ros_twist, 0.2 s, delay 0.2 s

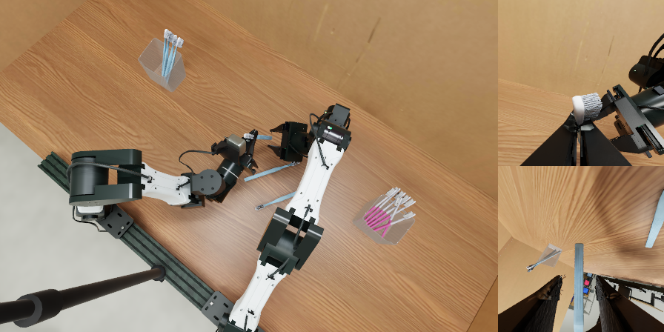R 450 -22 124, -13 74 -66, -80 -47 -37, 35. L 404 12 195, 99 9 6, 7 -97 21, 5. Camera 170 -147 946, 21 15 -97, 62 -79 1

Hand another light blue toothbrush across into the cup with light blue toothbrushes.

right_twist: {linear: {x: 0.003, y: -0.026, z: -0.004}, angular: {x: -0.23, y: -0.11, z: 0.04}}
right_gripper: {position: 0.036}
left_twist: {linear: {x: -0.017, y: 0.100, z: 0.082}, angular: {x: 0.01, y: 0.17, z: -0.03}}
left_gripper: {position: 0.000}
